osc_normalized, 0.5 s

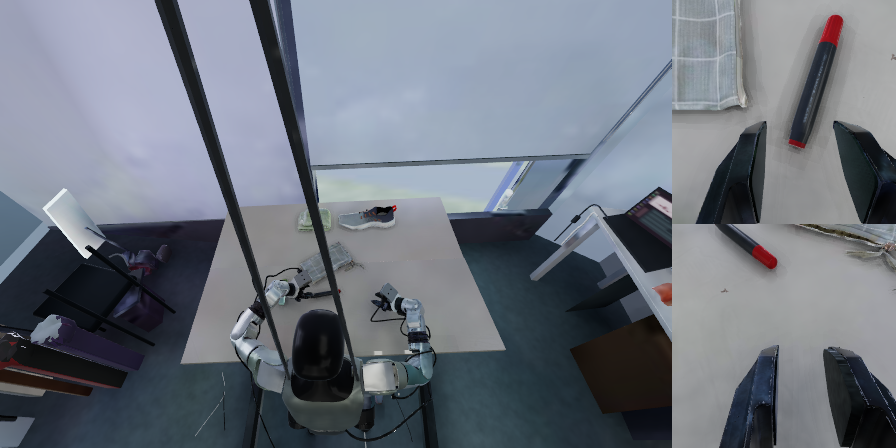R 306 -166 67, 41 74 -54, 87 -49 -1, 26. L 335 98 58, 33 -57 -75, -85 -52 3, 37. Camera -129 -52 1052, 63 4 -77, 4 -100 -2

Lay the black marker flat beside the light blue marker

[0.000, 0.000, 0.000, 0.000, 0.000, 0.000, 0.40, 0.000, -0.155, -0.013, -0.001, -0.003, -0.263, 0.14]
